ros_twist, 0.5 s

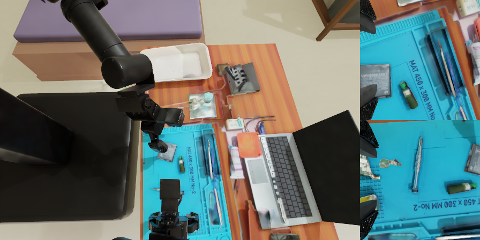R 318 -260 55, 5 16 -99, 100 -4 4, 70. L 310 6 54, 39 -13 -91, -30 -95 0, 81. Camera 335 -202 714, 1 39 -92, 100 -3 0

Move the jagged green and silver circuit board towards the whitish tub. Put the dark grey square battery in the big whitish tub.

right_twist: {linear: {x: -0.036, y: -0.045, z: -0.003}, angular: {x: -0.01, y: 0.05, z: -0.02}}
right_gripper: {position: 0.070}
left_twist: {linear: {x: -0.036, y: -0.045, z: -0.008}, angular: {x: -0.01, y: -0.03, z: -0.01}}
left_gripper: {position: 0.082}
